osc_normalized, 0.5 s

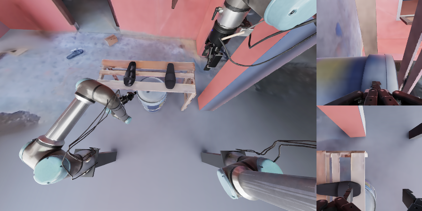R 482 -217 810, 0 1 -100, -100 6 0, 88. L 602 244 298, 67 -73 -15, 10 -11 99, 0. Camera 104 4 1178, 38 1 -92, 1 -100 -1

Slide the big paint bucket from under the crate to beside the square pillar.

[0.000, 0.000, 0.000, 0.000, 0.000, 0.000, -1.00, -0.105, -0.018, -0.003, 0.010, 0.011, 0.020, 1.00]
